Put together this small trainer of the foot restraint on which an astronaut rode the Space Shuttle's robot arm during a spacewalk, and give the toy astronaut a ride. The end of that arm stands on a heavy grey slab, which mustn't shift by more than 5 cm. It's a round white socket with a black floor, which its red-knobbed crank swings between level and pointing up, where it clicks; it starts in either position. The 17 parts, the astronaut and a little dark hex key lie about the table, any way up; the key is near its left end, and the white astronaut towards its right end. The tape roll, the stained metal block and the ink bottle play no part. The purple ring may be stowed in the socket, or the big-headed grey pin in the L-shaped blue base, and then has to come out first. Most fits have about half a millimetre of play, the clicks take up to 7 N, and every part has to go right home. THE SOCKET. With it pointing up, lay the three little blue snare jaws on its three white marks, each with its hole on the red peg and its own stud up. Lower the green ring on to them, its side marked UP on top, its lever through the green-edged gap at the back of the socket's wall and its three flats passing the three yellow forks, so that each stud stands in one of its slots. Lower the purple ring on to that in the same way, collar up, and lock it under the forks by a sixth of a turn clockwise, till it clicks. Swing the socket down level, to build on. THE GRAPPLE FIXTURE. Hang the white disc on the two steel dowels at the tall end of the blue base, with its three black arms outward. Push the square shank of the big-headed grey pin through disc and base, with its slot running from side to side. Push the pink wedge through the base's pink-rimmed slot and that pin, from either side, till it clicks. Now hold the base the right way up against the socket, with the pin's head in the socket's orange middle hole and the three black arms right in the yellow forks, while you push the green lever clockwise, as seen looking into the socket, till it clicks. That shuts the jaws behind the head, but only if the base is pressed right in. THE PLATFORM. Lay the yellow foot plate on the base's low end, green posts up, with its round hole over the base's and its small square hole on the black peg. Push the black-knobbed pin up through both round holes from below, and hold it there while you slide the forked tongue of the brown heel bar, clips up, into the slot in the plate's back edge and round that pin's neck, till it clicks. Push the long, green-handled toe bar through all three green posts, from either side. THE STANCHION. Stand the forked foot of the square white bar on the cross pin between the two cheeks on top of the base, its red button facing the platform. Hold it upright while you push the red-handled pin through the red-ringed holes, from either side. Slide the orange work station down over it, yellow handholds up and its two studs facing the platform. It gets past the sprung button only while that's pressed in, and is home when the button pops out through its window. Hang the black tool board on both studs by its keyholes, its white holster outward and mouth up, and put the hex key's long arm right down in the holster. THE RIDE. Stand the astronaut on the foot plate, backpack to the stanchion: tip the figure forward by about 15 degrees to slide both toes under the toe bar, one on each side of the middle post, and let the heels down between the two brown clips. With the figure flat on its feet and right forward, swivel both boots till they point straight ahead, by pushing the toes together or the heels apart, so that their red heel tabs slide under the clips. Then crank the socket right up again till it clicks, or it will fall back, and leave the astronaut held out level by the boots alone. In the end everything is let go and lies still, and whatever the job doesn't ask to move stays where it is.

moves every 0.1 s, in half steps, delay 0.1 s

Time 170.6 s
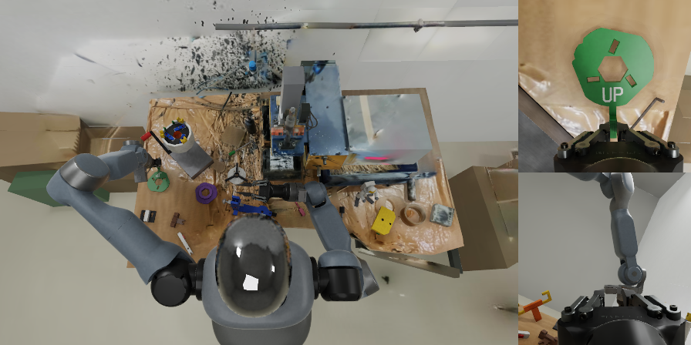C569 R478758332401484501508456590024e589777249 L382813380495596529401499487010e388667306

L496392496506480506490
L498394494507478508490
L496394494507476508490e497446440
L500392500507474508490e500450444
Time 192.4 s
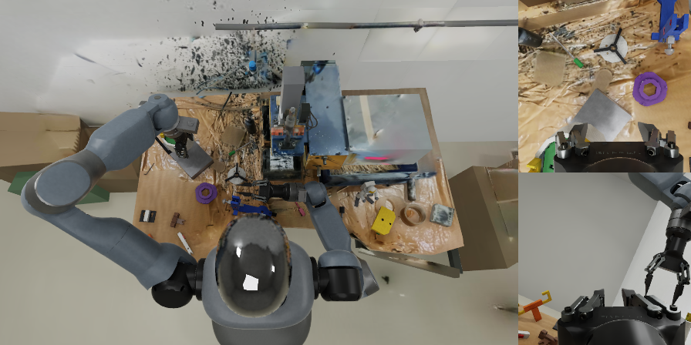C569 R478758332401484501508456590024e589777249 L435757370504600507487508401072e396641292

L507518487498494498500
L507526481498492498500
L507526481500492498500
L506526479498492498500
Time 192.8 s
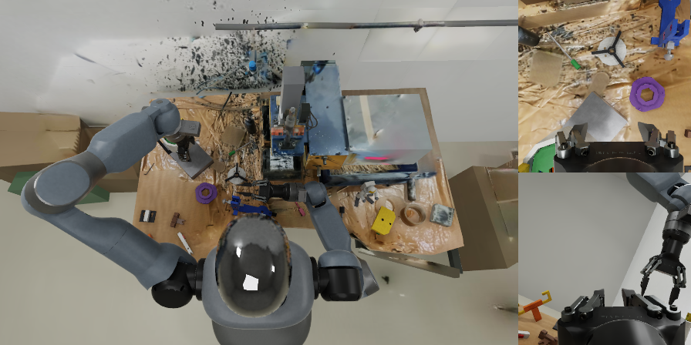C569 R478758332401484501508456590024e589777249 L436760368505600507493508401072e395642292

L506526479498494498500
L507526481498494498500
L507522483498494498500
L505522484498494500500
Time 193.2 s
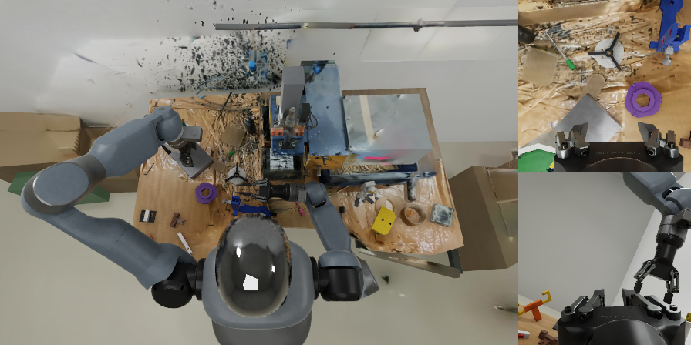C569 R478758332401484501508456590024e589777249 L437765365506600506497506400072e394644293

L503524484498494500500
L505526482498494500500e510494505
L503528482498494500500e515490507
L503526482498494502500
